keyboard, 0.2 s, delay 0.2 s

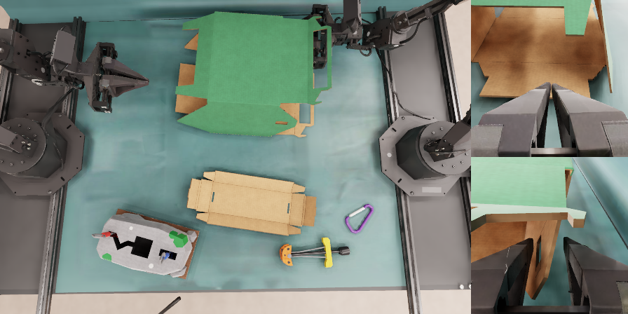R 145 618 434, -99 9 6, 5 -5 100, 23. L -204 589 294, 99 17 -1, -1 0 -100, 0. Camera 681, 2 98 19, 100 -2 0

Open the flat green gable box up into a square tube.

R> a7 s1 z4
